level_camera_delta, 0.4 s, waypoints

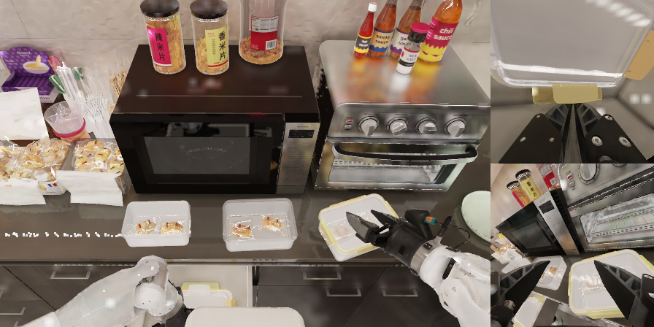R 283 678 441, -47 34 81, 86 40 32, 76. L -122 1006 243, 33 90 -27, 94 -29 19, 0. Camera 854, 1 75 66, 100 -1 0

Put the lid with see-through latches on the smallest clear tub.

R501500500499500499500 L500500530502466496500
